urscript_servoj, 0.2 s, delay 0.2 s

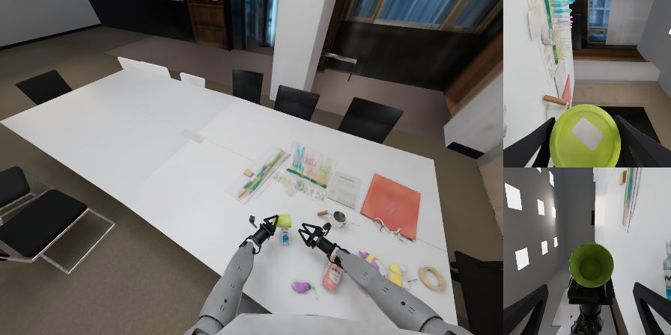R joints 2 -36 39 66 -104 -22 50, 449 -185 158, 65 76 1, 1 1 -100, 89. L joints -4 2 -20 -61 76 21 37, 494 -59 155, 71 -71 1, 1 2 100, 59. Torso joints -30. Base. Camera 156 59 1007, 63 1 -78, 1 -100 -1
servoj([0.0311, -0.6294, 0.6893, 1.1443, -1.8073, -0.3794, 0.8707]) # right
rq_move(2) # right
servoj([-0.0761, 0.0275, -0.3461, -1.0691, 1.3231, 0.3712, 0.6383]) # left
rq_move(87) # left
set_torso([-0.030])
set_base([0.000, 0.000, 0.0000])

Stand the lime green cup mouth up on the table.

servoj([0.0311, -0.6312, 0.6903, 1.1443, -1.8073, -0.3816, 0.8707]) # right
rq_move(0) # right
servoj([-0.0758, 0.0292, -0.3570, -1.0690, 1.3262, 0.3696, 0.6359]) # left
rq_move(204) # left
